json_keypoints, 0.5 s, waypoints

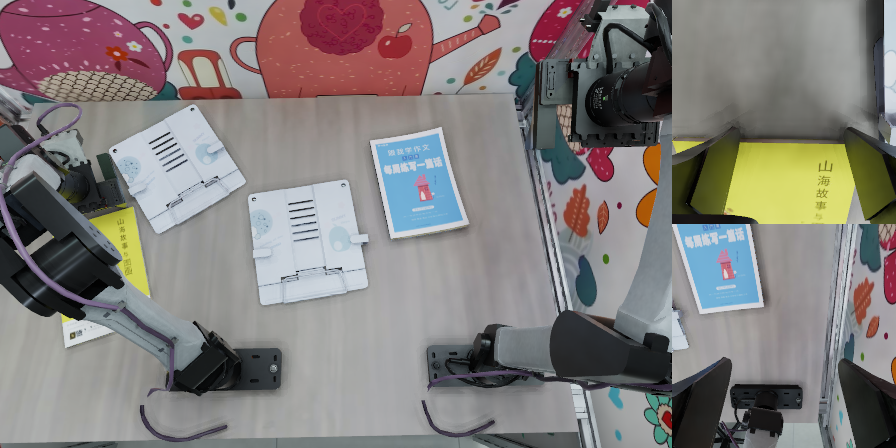R 276 -278 319, 48 1 -88, 1 -100 0, 87. L 315 508 18, 35 14 -92, 31 -95 -3, 87. Camera -23 28 810, 35 0 -94, -2 -100 -1
{"right": {"points": [218.0, -278.8, 423.8, 275.3, -224.7, 318.7, 276.2, -331.7, 318.5]}, "left": {"points": [272.7, 490.4, 129.0, 331.4, 456.9, 16.5, 298.4, 558.3, 19.6]}}

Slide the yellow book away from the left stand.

{"left": {"points": [222.2, 476.7, 131.4, 267.5, 429.6, 17.4, 249.8, 535.1, 17.0]}}
